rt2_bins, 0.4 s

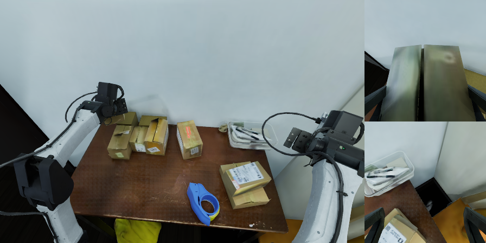R 313 -479 327, 61 -40 -68, -54 -84 1, 97. L 527 296 258, 73 34 -60, 41 -91 -2, 89. Camera -51 -66 791, 69 3 -72, 6 -100 1

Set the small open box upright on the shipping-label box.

0 128 128 128 128 128 128 1 128 128 128 128 128 128 129
